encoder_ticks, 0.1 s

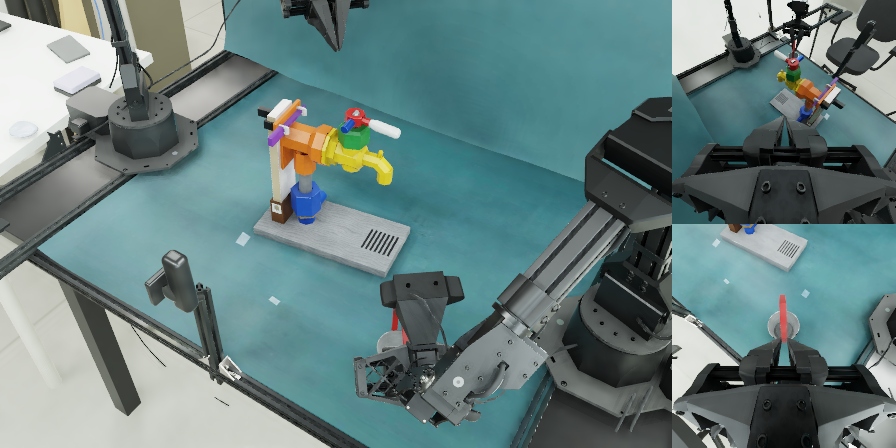R joints 70 13 25 -38 79 137, -226 -248 93, 55 45 -71, 63 -78 0, 7. L joints 45 -2 8 -54 84 92, 137 98 291, -53 -61 -59, -76 65 1, 0. Camera -682 -439 796, 61 40 -69, 55 -84 0
2840,2195,2330,1620,2949,3610,7,2564,2026,2136,1434,3002,3097,0

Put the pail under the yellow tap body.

2784,2152,2343,1622,2965,3594,0,2564,2026,2136,1434,3002,3097,0
